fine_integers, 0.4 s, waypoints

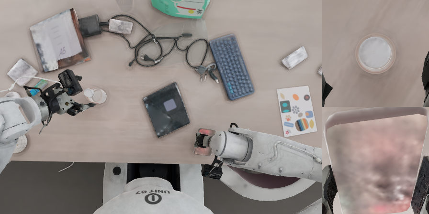R 191 -205 51, -9 9 -99, 22 97 7, 72. L 374 228 185, 36 -61 -71, -87 -50 0, 84. Camera 301 1 951, 3 -3 -100, 0 -100 3
19113,-20472,5093,-3297,-30259,-1230,7173,37392,22769,18529,22482,-12979,9343,8397

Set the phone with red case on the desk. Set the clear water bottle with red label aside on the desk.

18214,-17496,3305,-1853,-30338,-1108,5252,36516,24244,22247,22536,-13038,9329,8517
